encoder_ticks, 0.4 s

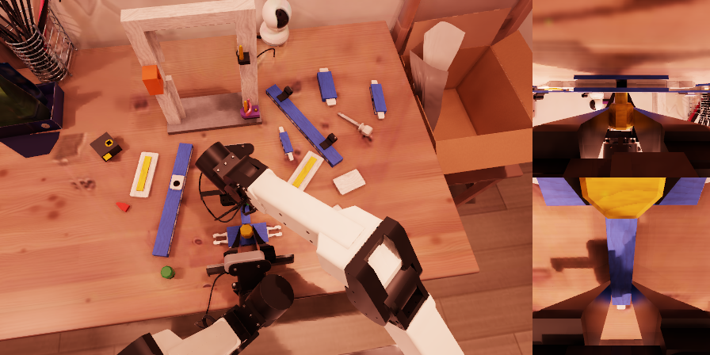R joints 39 140 117 -51 13 38, 444 0 20, 34 -1 -94, 3 100 0, 20. L joints -59 119 48 39 -53 -27, 341 3 41, 94 -2 -34, 2 100 0, 26. Camera 152 -4 752, 40 -7 -91, -16 -99 0
2489,3640,3375,1468,2201,2483,20,1377,3403,2599,2491,1441,1738,26

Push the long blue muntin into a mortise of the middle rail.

2496,3623,3348,1478,2202,2489,0,1377,3410,2595,2470,1470,1734,0
